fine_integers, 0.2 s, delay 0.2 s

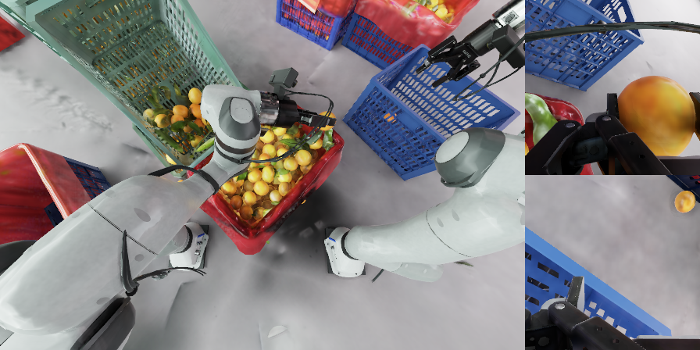R 575 -547 430, -11 42 -90, 25 89 39, 87. L 370 -172 481, 8 -95 -31, -69 -28 67, 52. Camera 67 -2 915, 29 3 -96, 3 -100 -2
57466,-54701,43009,-3320,-28982,-6301,8743,36981,-17193,48063,18150,-6644,5967,5212

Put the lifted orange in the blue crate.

53969,-49440,44341,-4149,-27730,-8022,8760,36972,-17187,48062,18152,-6643,5967,1206
